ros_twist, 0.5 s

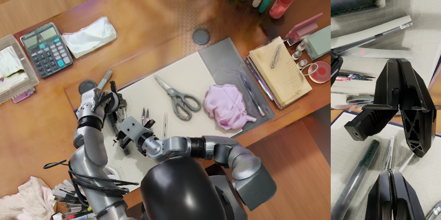R 289 70 23, 78 34 -53, 40 -92 0, 0. L 347 47 15, 0 -38 -93, 99 -13 5, 0. Camera 107 15 944, 18 -8 -98, -42 -91 0

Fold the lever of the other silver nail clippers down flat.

right_twist: {linear: {x: 0.001, y: 0.000, z: 0.000}, angular: {x: 0.00, y: 0.01, z: -0.01}}
right_gripper: {position: 0.000}
left_twist: {linear: {x: 0.004, y: 0.032, z: 0.002}, angular: {x: 0.00, y: 0.00, z: 0.00}}
left_gripper: {position: 0.000}
